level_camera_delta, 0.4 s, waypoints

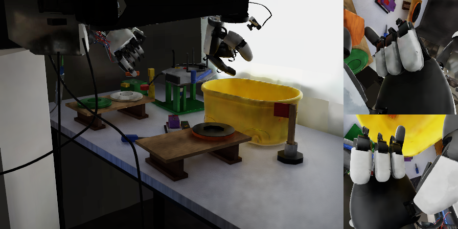R 200 226 1197, 40 78 -48, 40 -62 -68, 68, tips 31 120 77, 34 28 83, 22 77 10, 38 76 -3, 52 74 -17. L -131 286 1358, 1 100 -2, 39 -2 -92, 22, tips 33 -91 73, 34 -44 75, 21 -71 12, 36 -70 -1, 51 -70 -13. Camera 438, 0 30 95, 100 0 0

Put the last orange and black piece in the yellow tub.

R490512409548524510506t500500500i500501500 L645446456497478489478
